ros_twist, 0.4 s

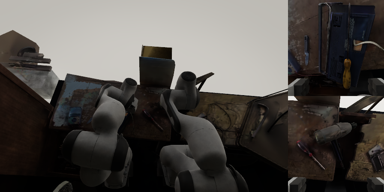R 326 -206 313, 0 -1 -100, -2 -100 1, 78. L 326 169 207, -18 33 -92, -38 -89 -25, 76. Camera -110 12 1247, 45 -1 -89, -1 -100 0

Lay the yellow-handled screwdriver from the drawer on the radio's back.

finished: true
